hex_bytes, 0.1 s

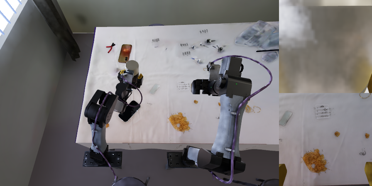R 296 637 358, 0 88 47, 100 2 -4, 93. L -54 814 566, 31 1 95, 95 0 -31, 93. Camera 950, -1 89 47, 100 1 0

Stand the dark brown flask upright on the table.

800800800800800800000800800800800800800000
